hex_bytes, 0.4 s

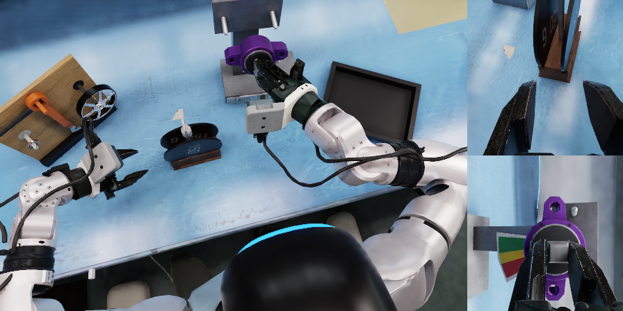R 43 480 289, -60 27 76, -4 -95 31, 16. L -186 609 162, 66 59 47, 52 10 -85, 38. Camera 720, 0 96 28, 100 0 0

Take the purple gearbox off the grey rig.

7E379976DAE87B6A15FFF7837C0744B5C8F37378A6
